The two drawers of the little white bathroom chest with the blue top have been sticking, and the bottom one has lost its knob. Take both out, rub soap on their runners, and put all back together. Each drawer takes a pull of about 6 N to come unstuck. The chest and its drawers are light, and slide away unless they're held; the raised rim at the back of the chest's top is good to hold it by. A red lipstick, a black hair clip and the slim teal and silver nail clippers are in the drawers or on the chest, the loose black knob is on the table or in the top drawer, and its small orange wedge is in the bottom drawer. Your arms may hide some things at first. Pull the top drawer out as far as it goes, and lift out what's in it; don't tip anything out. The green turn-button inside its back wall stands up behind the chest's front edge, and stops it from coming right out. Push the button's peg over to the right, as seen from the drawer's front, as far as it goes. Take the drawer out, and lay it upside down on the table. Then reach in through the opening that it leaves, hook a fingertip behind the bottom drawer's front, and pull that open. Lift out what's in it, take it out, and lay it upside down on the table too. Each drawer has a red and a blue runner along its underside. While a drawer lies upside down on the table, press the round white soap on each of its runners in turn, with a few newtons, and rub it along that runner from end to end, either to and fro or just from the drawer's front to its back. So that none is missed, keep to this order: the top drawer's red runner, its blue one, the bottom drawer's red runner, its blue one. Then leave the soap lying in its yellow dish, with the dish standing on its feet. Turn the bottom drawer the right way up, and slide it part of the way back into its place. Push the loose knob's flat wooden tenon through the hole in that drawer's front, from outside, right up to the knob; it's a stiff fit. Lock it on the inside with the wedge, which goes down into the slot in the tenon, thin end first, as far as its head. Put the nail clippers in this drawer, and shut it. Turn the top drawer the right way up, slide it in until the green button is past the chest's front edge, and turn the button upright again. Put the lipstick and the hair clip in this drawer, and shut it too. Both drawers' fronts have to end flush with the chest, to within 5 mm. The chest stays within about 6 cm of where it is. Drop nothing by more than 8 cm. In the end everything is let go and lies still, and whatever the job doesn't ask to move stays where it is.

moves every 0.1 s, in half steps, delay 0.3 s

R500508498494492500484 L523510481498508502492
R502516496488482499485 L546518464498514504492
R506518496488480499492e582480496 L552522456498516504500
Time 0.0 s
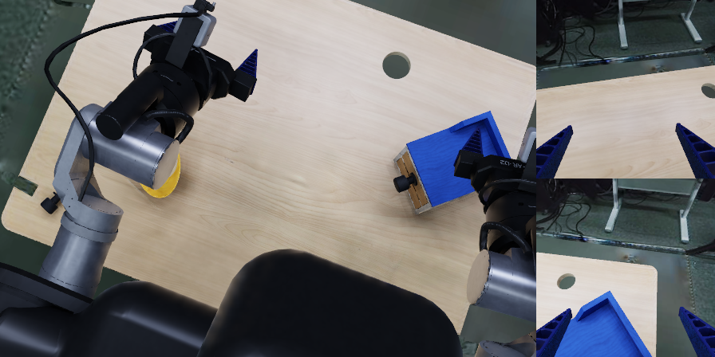C580 R591752310518557580598498479100e562718193 L488753348541556572587499451101e433720239

R508518496488482499484e580478498 L552522456498516502492e467494510
R502520498486480499484 L552522456496516504492e459492520
R502520498488480499492 L550524456496518506500
R504520496488480499483 L556520457498518504492
R504520496486480499484 L552524456498518504492
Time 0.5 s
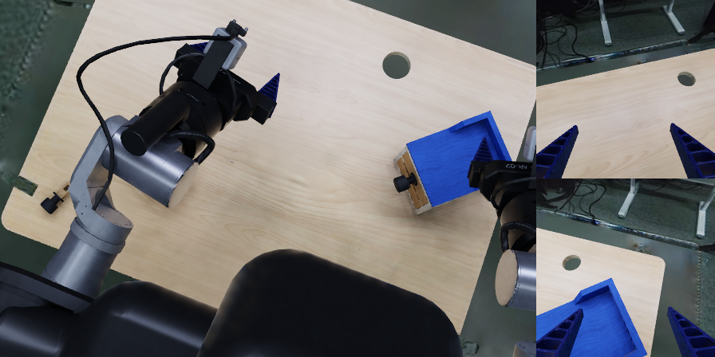C580 R592756309505565576600497496075e574715194 L499758339548559565580500440089e431720239

R504518498488480499492 L554520459498516504500e487498523
R504520496488480499484 L554520459498516504492e487496529
R504522494486480499484 L554522457498518504492
R504520496486482499492 L552522458496516504500
R504520496486482499484 L552520458498516504492
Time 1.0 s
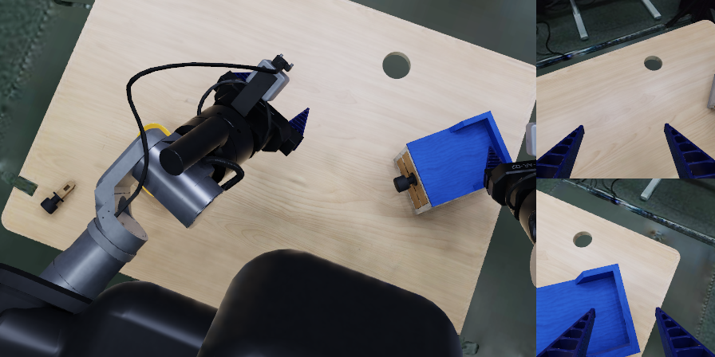C580 R593762308490574567598497517048e586710199 L514764326556562555569501428076e430719243

R504520496486480499484 L554520457498518504492e505500526
R504518498488480499491 L552522456498516504500e504498532
R502510498494490500500 L550522460500516504492
R502504500 L554522457498518504492
L554520459496518504500
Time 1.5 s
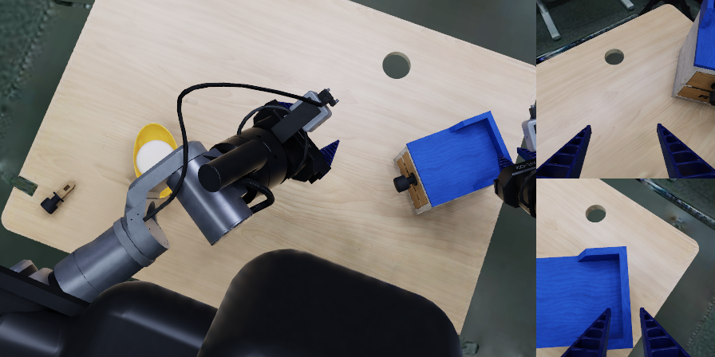C580 R594766307480581556594500534029e592706204 L528769315561566545558501418064e433720248

L552520458496516504492
L552522458498516504493e520498533
L548520460498516504500e518496537
L527514477500510504500
L523512481500508502492
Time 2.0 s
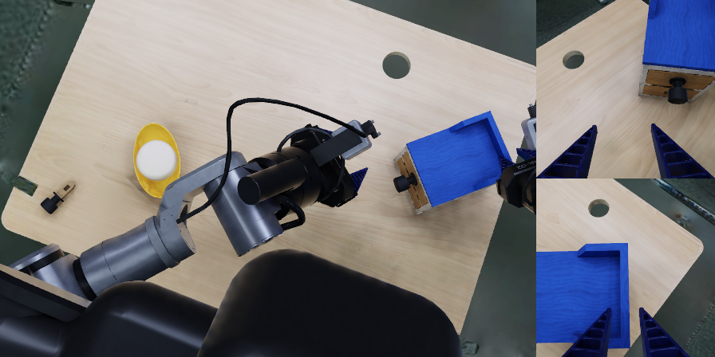C580 R594767306480581555594500534029e593705206 L541774305565568534547500411052e437720252

L525510479500508502492e511496525
L525508479498508500495e509494530
L519508487500508502500
L513510489
L515506489500504500500
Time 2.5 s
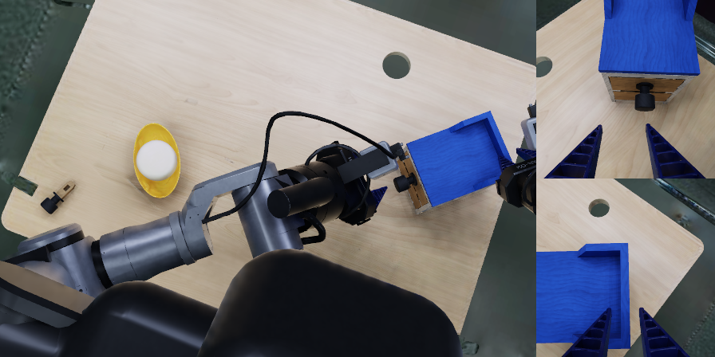C580 R594767307480581555594500534029e593705206 L548777299566570528539500408044e441719258

L512506491e505494524
L510504492500504502500e505492528
L508504492502506504500
L510504492
L506504494
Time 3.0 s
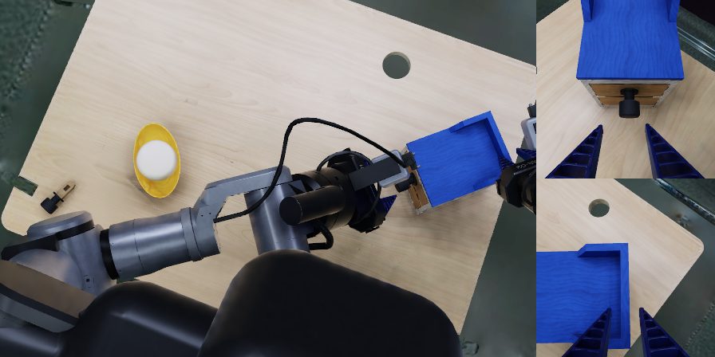C580 R594767307480581555594500534029e593705206 L551778296566570526536500407043e443719262

Le497496512
Le497496512
hold
hold
hold
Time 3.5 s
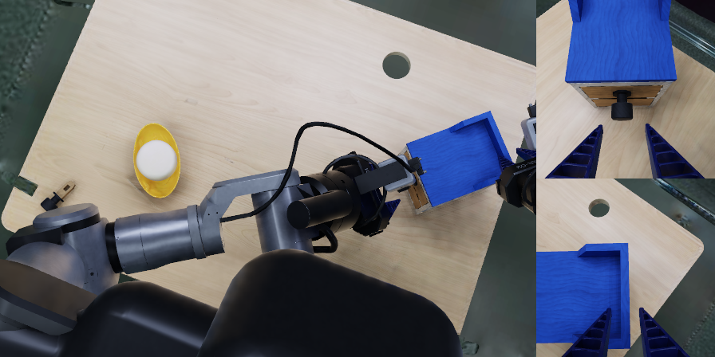C580 R594767307480581555594500534029e593705206 L552779295566571525535500406043e444718264

R496512508 L510514506500502500500
R493526518 L521528511
R491530520 L526530509
R493526518 L524526507
R496514510498500500472 L514514505500500500460e513492519
R498504504498500500472 L504504500500500500460e501494516
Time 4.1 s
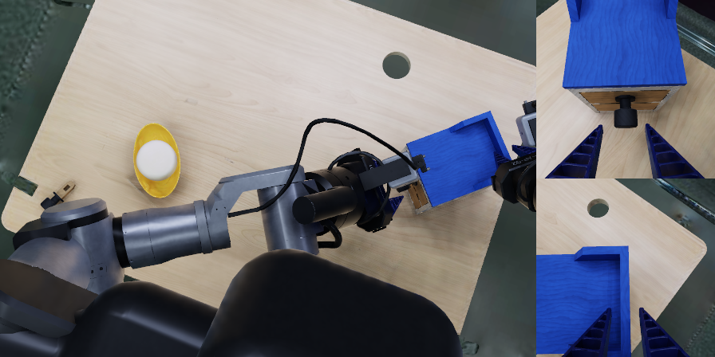C580 R593771310480581555594500534029e591706209 L556784297566571524534500406043e447717266

R500500502500498500486 L500500500500502500471
R500502500500498500492 L498502500500500500477
R500502500500500500492 L500502500500500500477
R500502498500500500492 L500500500500500500477
R500502498 L488502495
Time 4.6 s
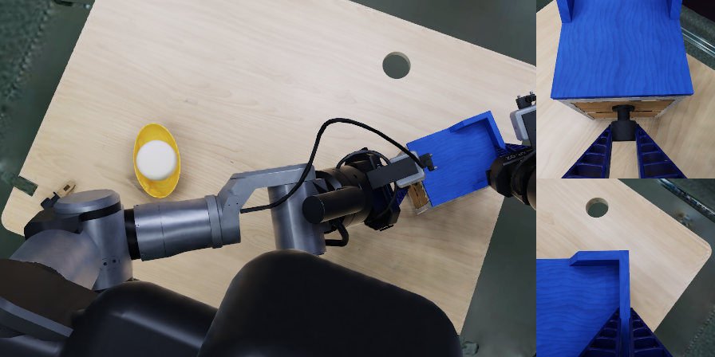C580 R592772311480581555594500534009e591706211 L557785298567571524534500406024e449717268

R500500500 L476500491
L471502489
L471504487
L463506484
L459506484e458496502
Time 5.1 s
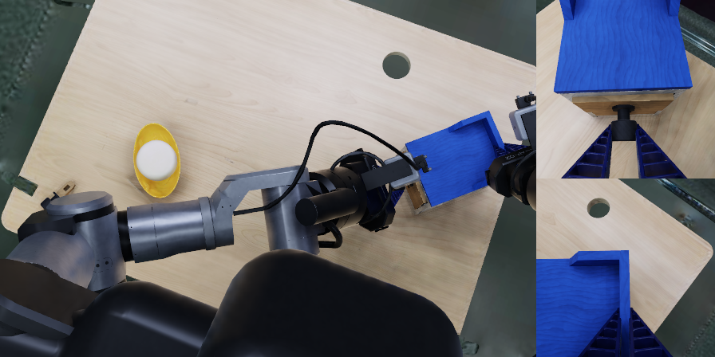C580 R592772311479581555594501535009e591706211 L553784297567570524534500406024e445717267

L459504482e458496500
L459504482
L457506482
L457506482
L461506484
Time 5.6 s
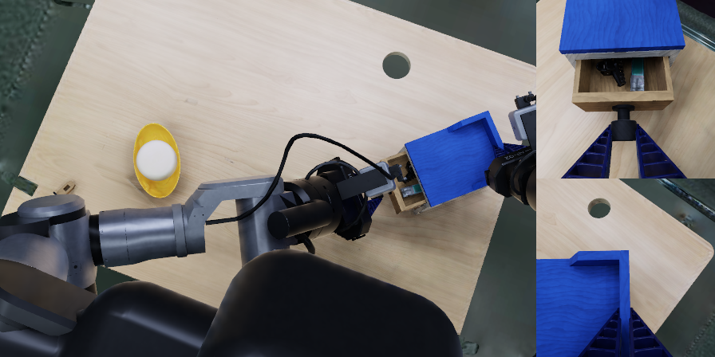C580 R592772311479581555594501535009e591706211 L545785293567570524534500406024e437717266

L465508484
L467508486
L467508486
L478506491
L492504496
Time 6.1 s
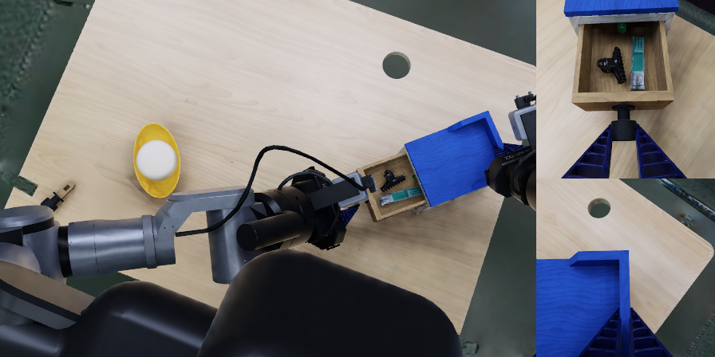C580 R591772311479581555594501535009e591706211 L536786290567570524534500406024e429716263

L494506496498500502519
L494504496498500502519
L494504498500500500514
hold
hold
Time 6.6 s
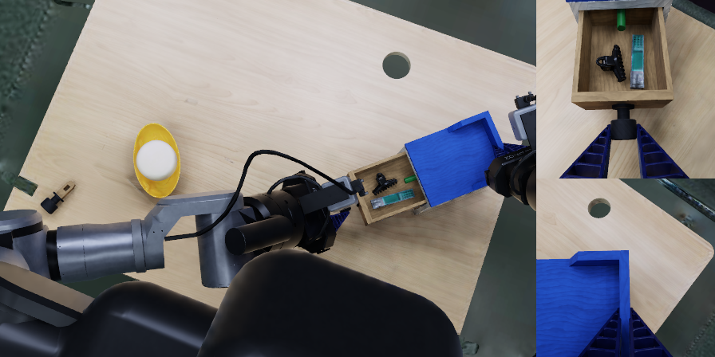C580 R591772311479581555594501535009e591706211 L533787289566571524534500406039e426716262

hold
hold
L502474502498500506500
L506452502496500510500
L518438503498500506500
L510460502
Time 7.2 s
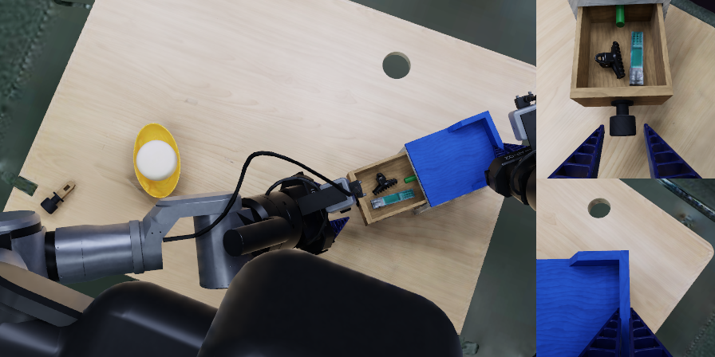C580 R592772311479581555594501535009e591706211 L532786289564573523534500406041e426715262

L520476505498500506500
L524486507495500512500
L528482509496502510500
L520488507496502508500
L518490507498500506500e530502507
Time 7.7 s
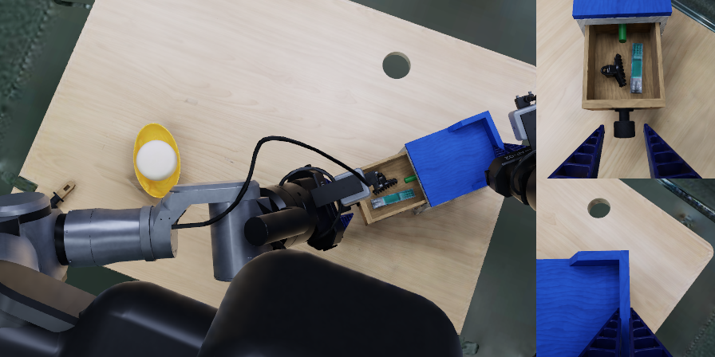C580 R592772311479581555594500535009e591706211 L536777290558579521534500406041e431715268

L516492505498500506500e530502503
L516492505498500506500
L516492507498500506500
L514492503
L508494502
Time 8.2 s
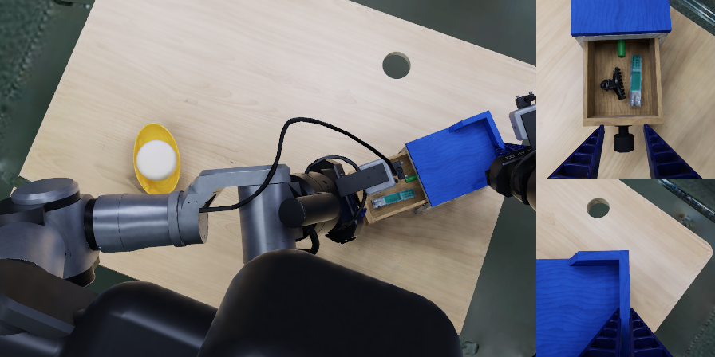C580 R592772311480581555594500535009e591706211 L539775291553583519534500406041e439715271

hold
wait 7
R498500500500500500518 L475500515
R498500500500500500518 L448500532
R498500500500500502513 L446502533
R498476490 L451500530
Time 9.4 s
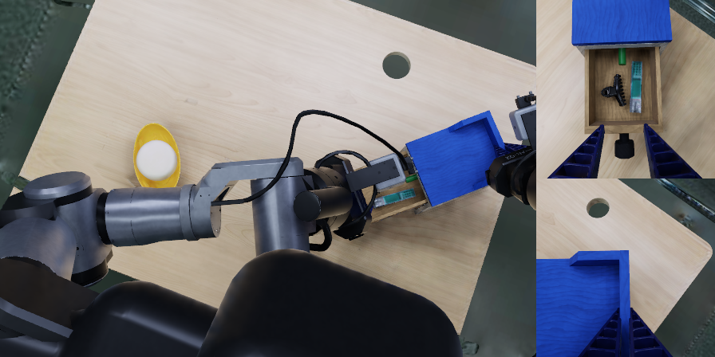C580 R592772311480581555594500535012e591706210 L539774292552583518533499406041e439714273

R501450480 L444498533502500498500
R497448484 L448500534
R467470478498496498500 L455500526
R437488469494494496500 L453500528
R422494462492492498500 L446500531500500498500
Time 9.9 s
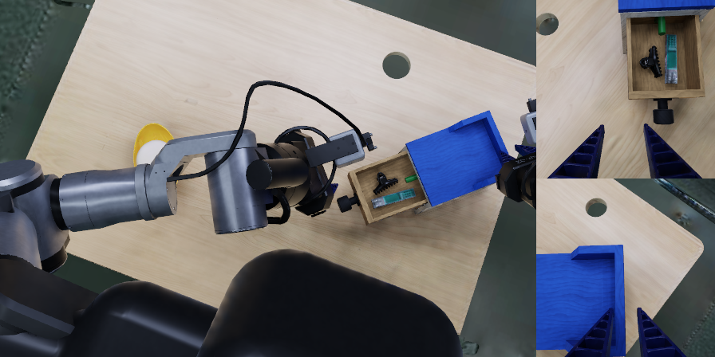C580 R594766308481581555594500534025e592705208 L525775302552583519534500406041e427710276

R447494477496494500500 L469500519
R447498485496492498500 L467500520e472490493
R431502483492492498500 L457500524e464484492
R413500480492492498500 L442502533502498498500
R445498487496494498500 L467502518
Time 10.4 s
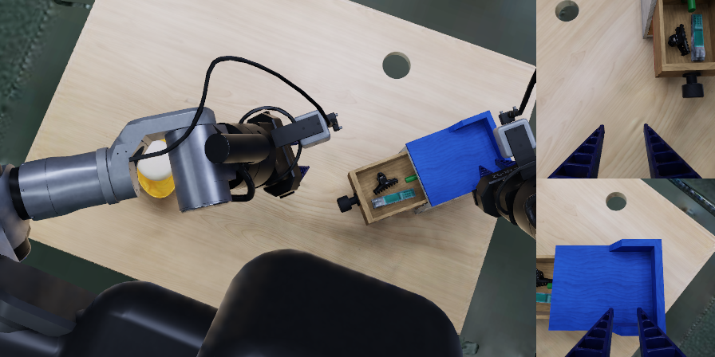C580 R582764300483585549593497537025e591707204 L514774308553583518533500406041e417705276

R440500493496492500500 L486504505
R430506493492494498500
R412504496492492498500
R442500497496494500500
R444508499496492500500
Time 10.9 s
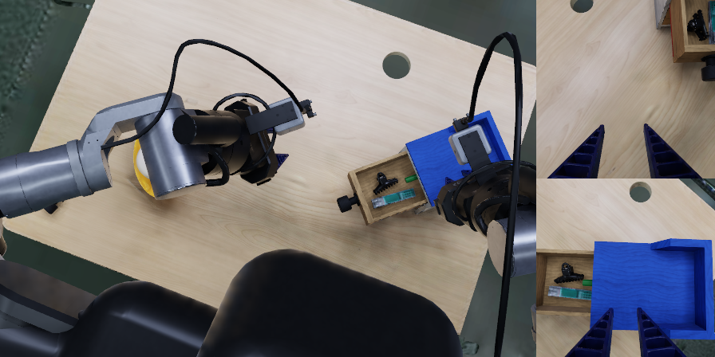C580 R568765297484589544592496540025e587709206 L508775312554582519533500406041e412702276

R434520497492492496500
R424522496490492496500
R450512496494494498500
R472520501496494500500
R484532501494496498500
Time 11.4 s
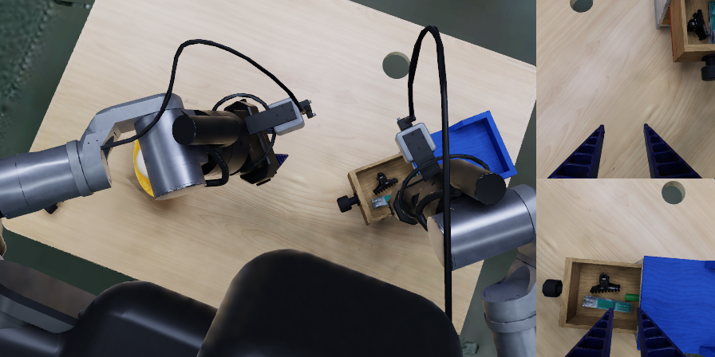C580 R554769297487592538590495544025e581712212 L508775312554582519534500406041e412702276

R484530503494496498500
R484524503
R486518503498496500500
R486516499
R486512501498496500500
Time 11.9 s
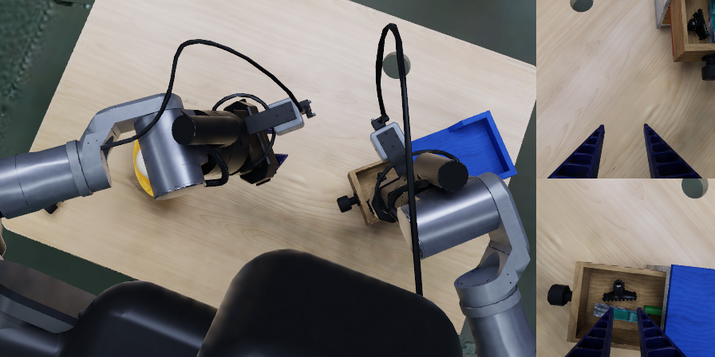C580 R551776298488593534588495547025e577713215 L508775312554582519534500406041e412702276

R486512501
R488512501
R488512501498496500500
R488506499
R488500501
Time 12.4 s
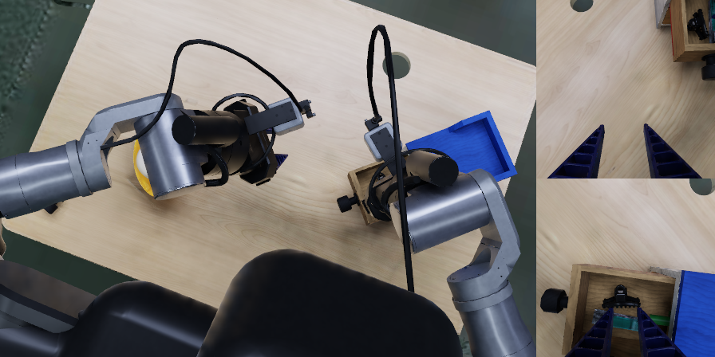C580 R551780298489594532588494548025e576714217 L508775312554582519534500406041e412702276

R490498500
R490498500
R488496499
R488496499
R490498500
R490498500
R488498499
R488496499
R490496500
R490498500
R490498500
R486508503500500502500
R482518509
R482524509498500504500
R484524509
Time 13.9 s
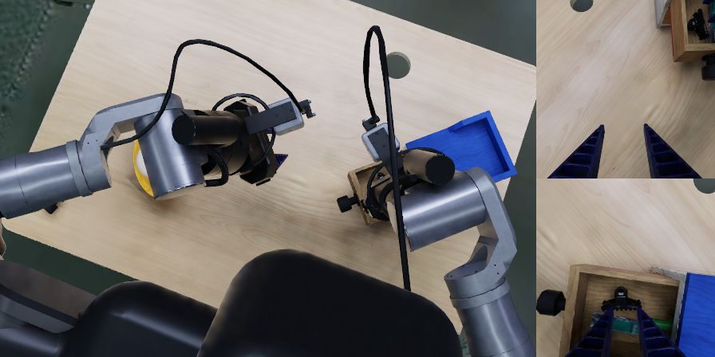C580 R550781298489594532587494548025e575714217 L508775312554582519534500406041e412702276

R486514505500500502493
R486502501500500502493
R488498499500500502487
R488498499500498502488
R490498500500498502491
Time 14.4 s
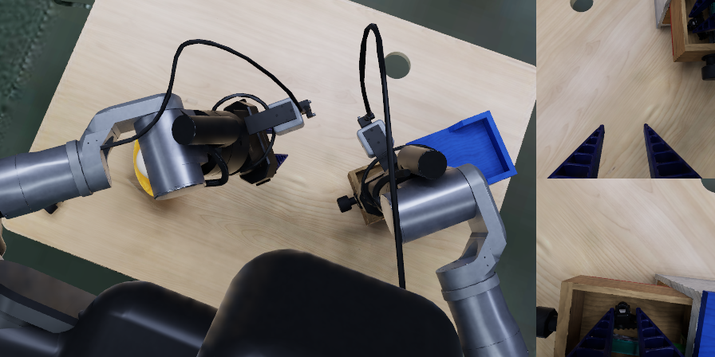C580 R549786300489594532588495547017e573714219 L508775312554582519534500406041e412702276

R490498498500498502492
R488498497500498502495
R488498499500498502495
R488474499
R488450497
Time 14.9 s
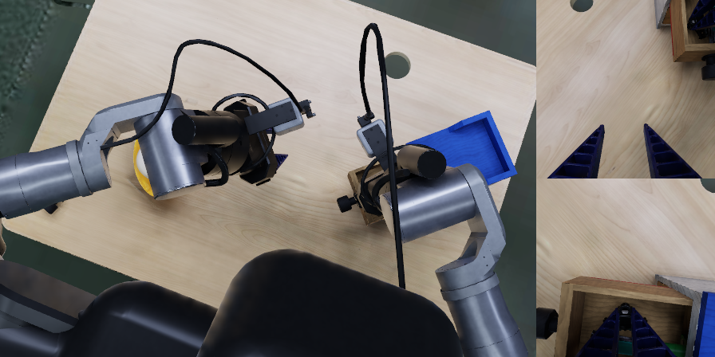C580 R549786300489594532588495547013e574714219 L508775312554582519534500406041e412702276

R488438501
R488436503e519488517
R488460503e515490513
R490486504
R490498496
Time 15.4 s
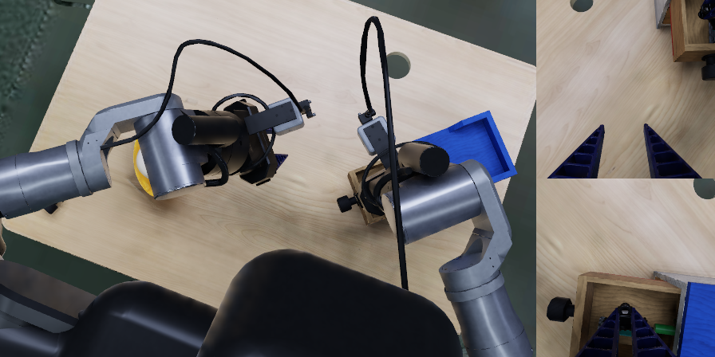C580 R548776300488594531588496546013e575713220 L508775312554582519534500406041e412702276

R490498496
R490498498
R490498498
R490498496
R490498498
R490498498
R490498498
R490498498
R490498498
R492498498
R494498500
hold
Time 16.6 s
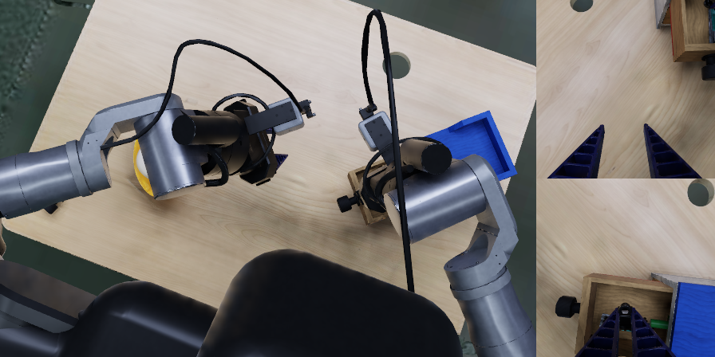C580 R547774300488594532588495547013e577712220 L508775312554582519534500406041e412702276

hold
R499490472498502502490
R501480442
R505482446500504502490
R503500448
R503518438
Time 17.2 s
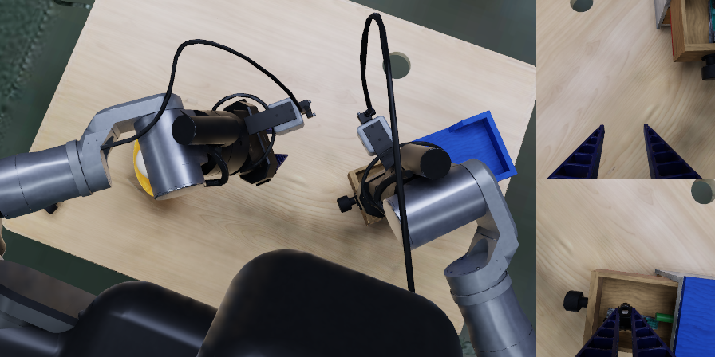C580 R547772294487594531588496547013e578713217 L508775312554582519534500406041e412702276

R501526430498502502490
R500514458
R506522464
R512536455502504502490
R513546439
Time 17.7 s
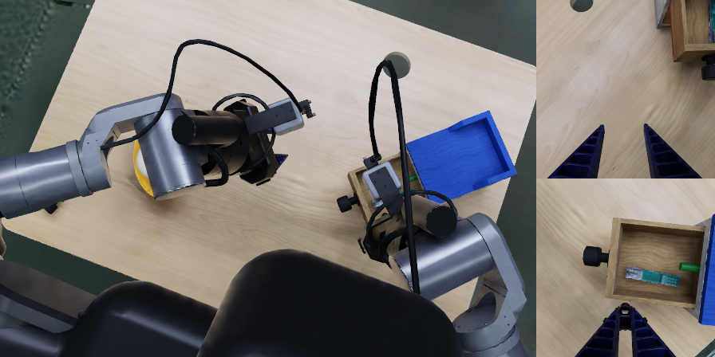C580 R548775280487594531589498545013e580713201 L508775312554582519534500406041e412702276

R522550461498502502490e512488459
R529558481e511490481
R539566488498504500490
R523540489
R522538493 L519480487494502504481
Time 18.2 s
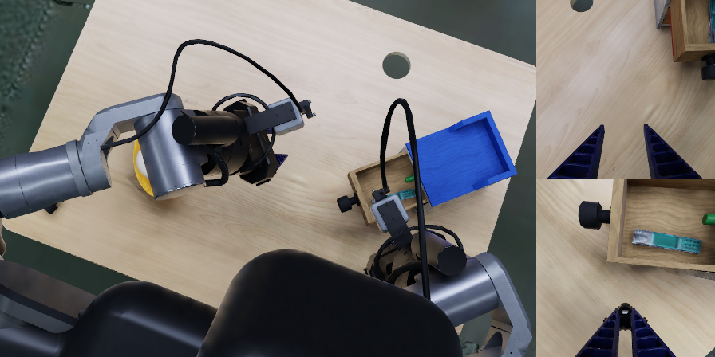C580 R552786272486594532590499544013e581711192 L508775312554582519534500406041e413702276

R526552499 L537462472488504507481
R530556495498502502490 L549454474488504503490
R516540497 L553478475488504503500
R510530500 L563498473488504505500
R502524502 L561504475490504506500
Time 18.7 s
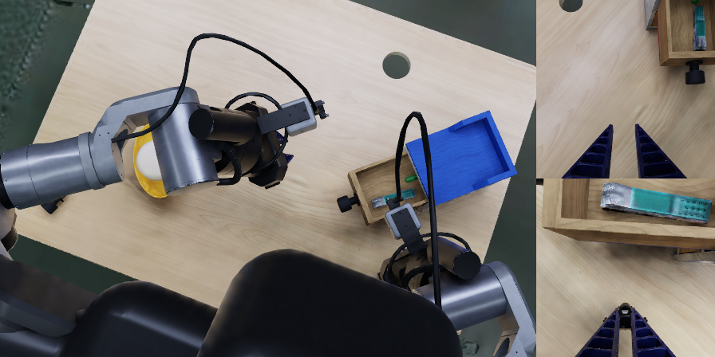C580 R558799270485594531591501542013e582711191 L513769308551585512532494406022e419703280

R500514500500500500515 L559508477490504506500
R500504500500500500515 L561512475488504505500
R500500502500500500511 L559512475490504506500
R502472496 L557512477490504506500
R504444490 L561514473488504507500
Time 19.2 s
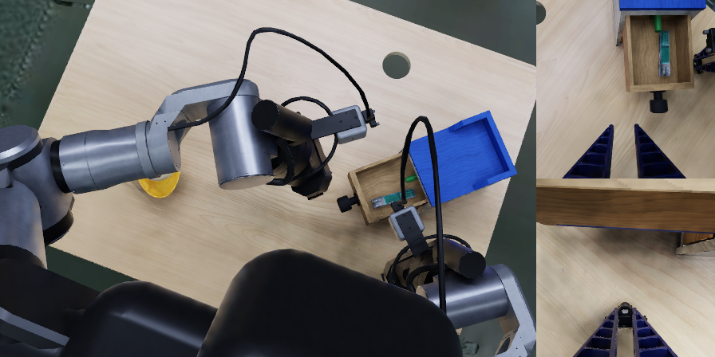C580 R560804270485594531591501541025e582711192 L529770300547588501529485405022e435705285

R504438492 L557512477490502508500
R504456492506512500500 L549528480488504505500
R506470490510524500500 L545546482486504507500
R507482488508522500500 L533544490488502507500
R504478492508524500500 L516520495494502504500
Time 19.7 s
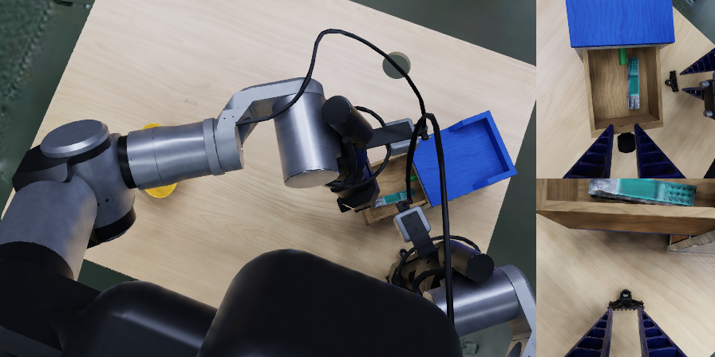C580 R560793269486594533592500538026e583709187 L544775293543590489526477406022e452706286

R508472490512532501500 L502506502
R507468486512534501500
R507470486512534501500 L504498498e499488514
R509468486512534501500 Le497486516
R509470484512534503500 L496500506
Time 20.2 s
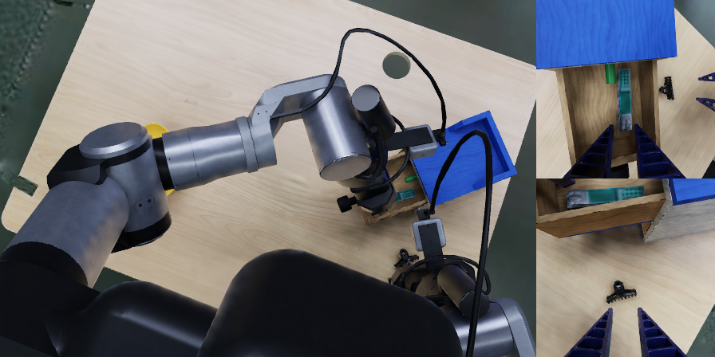C580 R563786266498590544600497509026e574709175 L548780292540590484526472408022e461704286

R507472488512532503500
R507476488510526500500
R506480492508520500500
R504488494504512500500
R504490496504510500500e472498491 Le497488514
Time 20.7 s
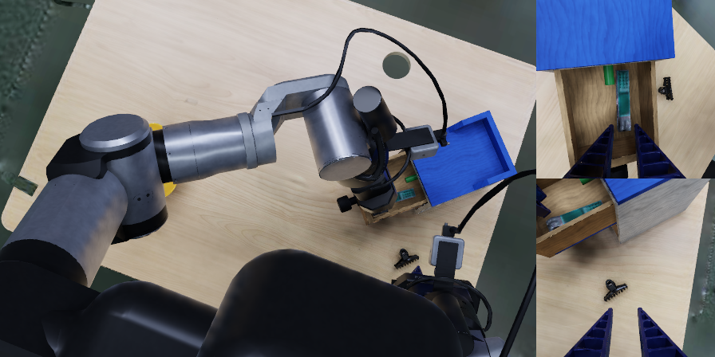C580 R565779263511585552598499481026e563708166 L548780292539590484526472407022e461703288

R506488494504514500500 Le497486516
R506486494504516500500
R504486494506516500500
R504488492504514500500
R502494494502506500500e500496494
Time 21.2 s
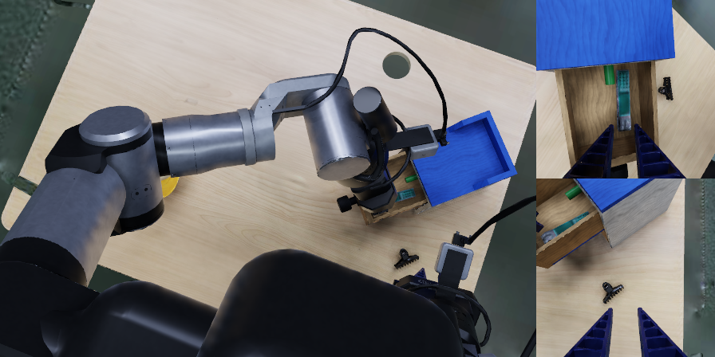C580 R566776262517583553595500470026e556707163 L548780292539591484526472407022e461701289

Re510498496
hold
hold
hold
L506512498
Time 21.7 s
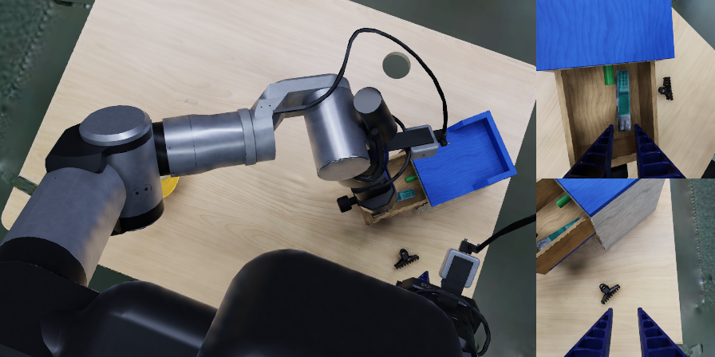C580 R566775261519582553594501465026e553706161 L548780292539590484526472407022e462701289

L510524496
L512530493
L510532494502500500500
L504520502512500503500
L498510506520500507500e504492506
L500504502524502507500e506490508
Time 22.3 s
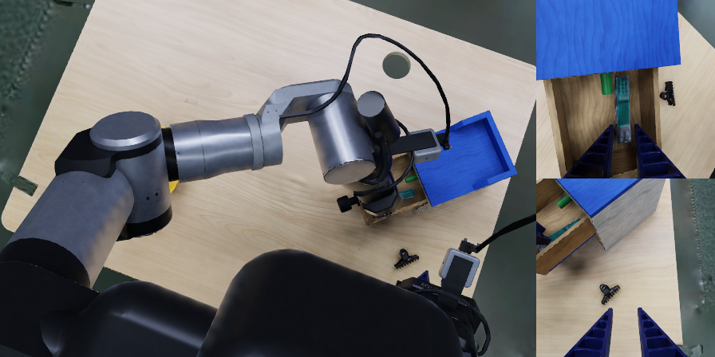C580 R566775261519582554594500465026e553706161 L550786292540591486526475407022e464702288

L498502508526502507500
L498502506524500507500
L500502504524500507500
L502500498512502503493
L502500494502502500493
